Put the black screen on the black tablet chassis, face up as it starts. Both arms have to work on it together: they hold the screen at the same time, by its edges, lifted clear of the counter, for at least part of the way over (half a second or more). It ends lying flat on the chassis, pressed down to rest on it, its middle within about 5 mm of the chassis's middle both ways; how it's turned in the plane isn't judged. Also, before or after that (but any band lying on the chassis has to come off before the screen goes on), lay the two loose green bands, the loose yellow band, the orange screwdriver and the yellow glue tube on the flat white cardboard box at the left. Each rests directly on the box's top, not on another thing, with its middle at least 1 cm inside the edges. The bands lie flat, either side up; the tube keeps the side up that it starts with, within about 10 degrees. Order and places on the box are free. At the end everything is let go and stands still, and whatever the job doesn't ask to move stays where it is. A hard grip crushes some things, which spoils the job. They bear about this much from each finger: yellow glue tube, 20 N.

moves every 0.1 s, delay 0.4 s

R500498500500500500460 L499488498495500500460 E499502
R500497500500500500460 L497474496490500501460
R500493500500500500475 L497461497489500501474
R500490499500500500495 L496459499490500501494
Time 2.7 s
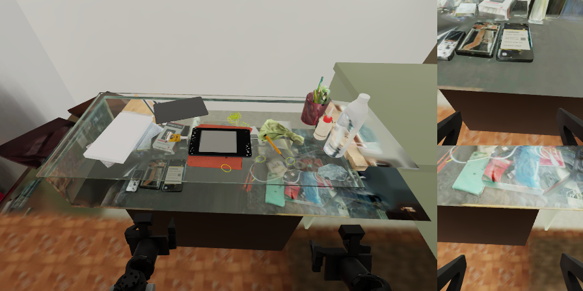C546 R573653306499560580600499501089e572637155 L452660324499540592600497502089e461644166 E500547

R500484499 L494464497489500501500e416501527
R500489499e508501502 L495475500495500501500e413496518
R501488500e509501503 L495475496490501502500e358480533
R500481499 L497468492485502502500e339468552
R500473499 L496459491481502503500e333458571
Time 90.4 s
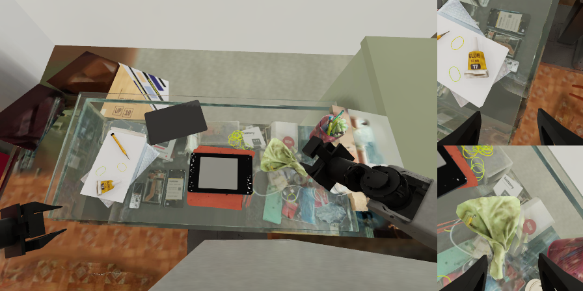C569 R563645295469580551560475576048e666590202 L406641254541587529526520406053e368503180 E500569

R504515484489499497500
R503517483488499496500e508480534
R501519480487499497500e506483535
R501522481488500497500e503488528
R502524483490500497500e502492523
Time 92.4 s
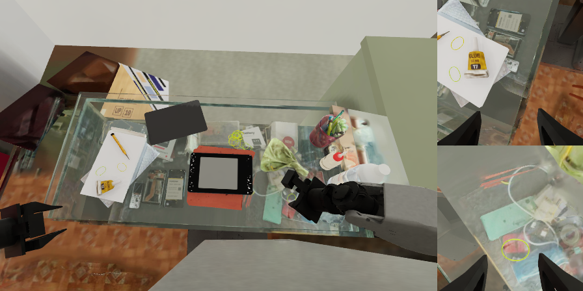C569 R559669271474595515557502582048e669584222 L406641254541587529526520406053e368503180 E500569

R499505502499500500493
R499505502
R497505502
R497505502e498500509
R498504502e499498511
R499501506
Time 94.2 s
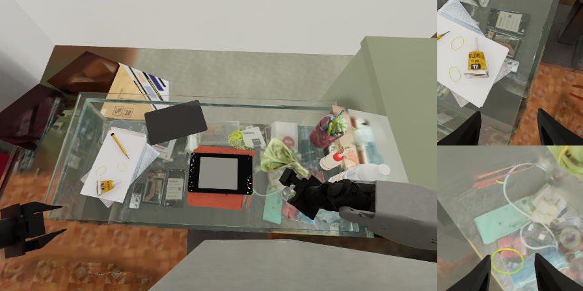C569 R560674273475596515557502582041e668585225 L406641254541587529526520406053e368503180 E500569

R500500500
R500500499
R501499499
R501499498
R500498499
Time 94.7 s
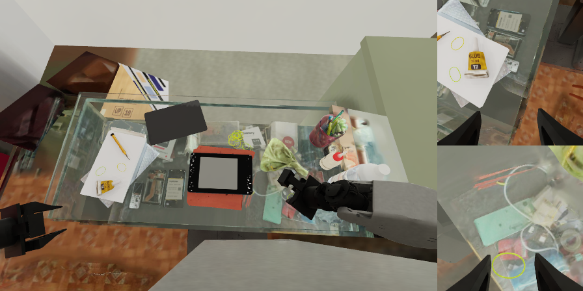C569 R559675273475595515556502583041e667585227 L406641254541587529526520406053e368503180 E500569

R499498498500500500495
R499498499500500500495
R500498499500500500495
R500499499500500500495
R500499499500500500495
R500499500500500500495
R500499500500500500495
R500499500501499500495
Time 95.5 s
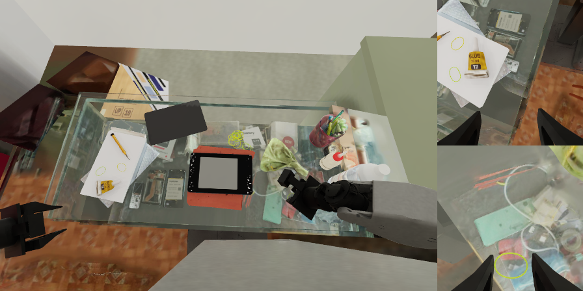C569 R559675273475595516556502583035e667585227 L406641254541587529526520406053e368503180 E500569

R500493499500499500495
R500488499500500500495
R500476500500500500508
R501468500e507481504
R502477502e505484504
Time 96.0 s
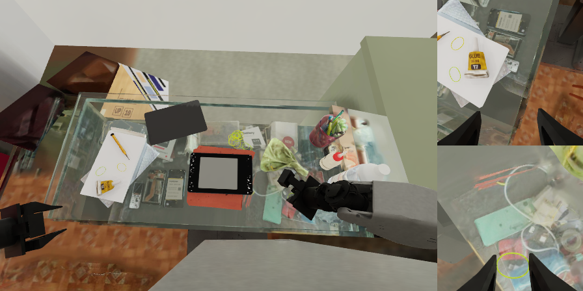C569 R559674273475595516556501583030e668584227 L406641254541587529526520406053e368503180 E500569

R503488505
R502495503
hold
hold
hold
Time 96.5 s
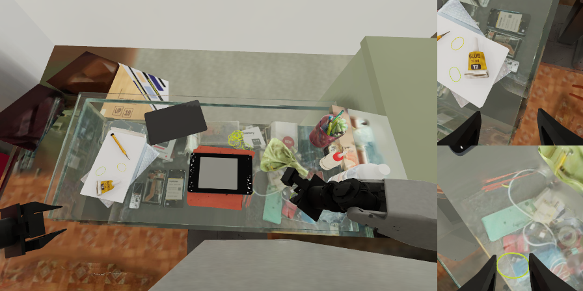C569 R559665272474595516556502583030e669580228 L406641254541587529526520406053e368503180 E500569

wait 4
R487493504
R475486509
R464481512
R458484513
R460488516
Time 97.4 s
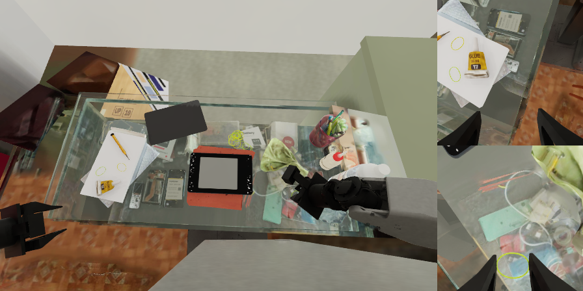C569 R559665273475596516557501582030e669580229 L406641254541587529526520406053e368503180 E500569

R460490520502500500500e474517548
R471491517e482508538
R471492517
R471493518
R465496517
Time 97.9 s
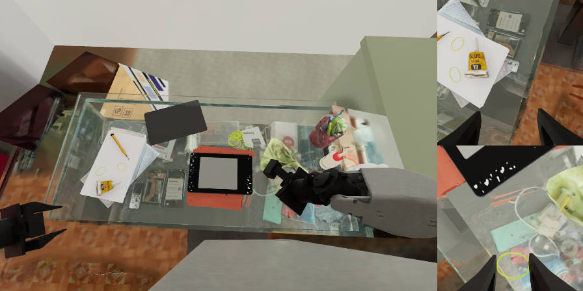C569 R545660275476596514557503582030e662588241 L406641254541587529526520406053e368503180 E500569

R471496508e480501534
R473497510e480495536
R472495519501501501500e476495539
R465494526503502501500
R471494514
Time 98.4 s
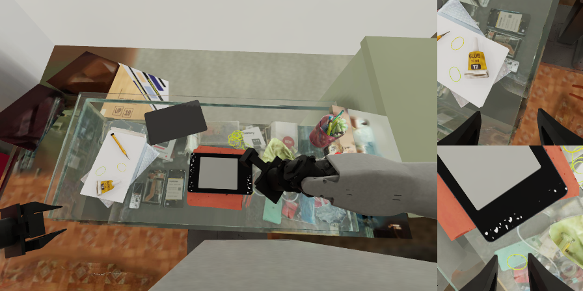C569 R530658281475596515557502582028e650596257 L406641254541587529526520406053e368503180 E500569

R472498508e476496530
R471503510e471492535
R463500519e463493540
R468492521504500501500
R472497513
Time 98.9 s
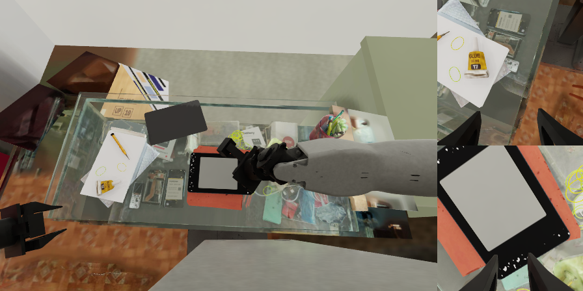C569 R517656287474595516557502582028e638597272 L406641254541587529526520406053e368503180 E500569

R472503511e471494525
R465506513e464493529
R472498511
R470494514502501502500
R470501513e470494519
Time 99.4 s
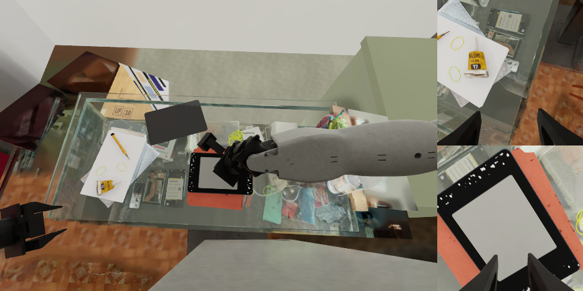C569 R505658292476596516558501582028e626595284 L406641254541587529526520406053e368503180 E500569

R464503514e462494522
R472498508
R470495508
R468499508
R463502509e461495516
